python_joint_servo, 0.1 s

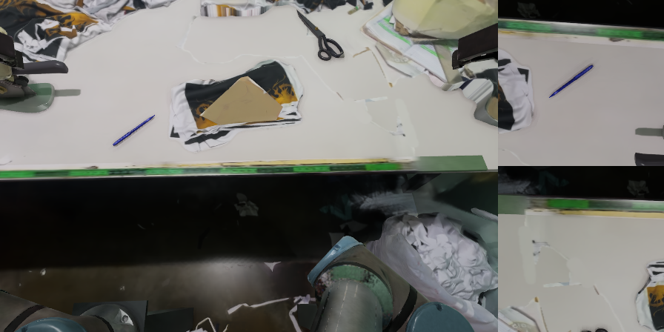R joints 45 -128 111 -95 -70 -40, 373 -354 420, 49 0 -87, 0 100 0, 88. L joints 72 -124 112 -105 -83 -19, 387 348 415, 48 -2 -88, -4 100 -4, 87. Camera 74 -3 733, 41 -2 -91, -4 -100 1
right.servo_j([0.794, -2.225, 1.940, -1.653, -1.225, -0.702])
right.gripper.move(0.088)
left.servo_j([1.257, -2.170, 1.960, -1.832, -1.443, -0.325])
left.gripper.move(0.087)

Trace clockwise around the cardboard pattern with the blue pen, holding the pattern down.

left.servo_j([1.284, -2.072, 1.995, -1.977, -1.503, -0.516])
left.gripper.move(0.088)
